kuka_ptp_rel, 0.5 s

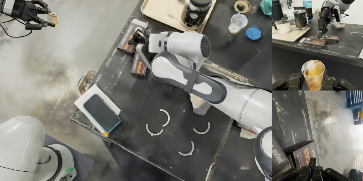R joints -25 76 61 -105 -27 166 -145, 564 217 58, 0 79 -62, 17 61 78, 1. L joints -77 -64 119 -103 -3 109 117, 479 520 126, 30 -85 -43, -94 -33 0, 39. Camera 159 -15 1009, 23 12 -97, 46 -89 0

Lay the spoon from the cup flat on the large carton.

R: PTP_REL {A1 -0.35, A2 0.87, A3 0.37, A4 0.24, A5 -2.29, A6 -0.30, A7 1.43}
R: GRIP(0.3)
L: PTP_REL {A1 1.02, A2 -1.67, A3 -1.42, A4 -0.02, A5 2.04, A6 0.07, A7 -1.39}
L: GRIP(39.0)
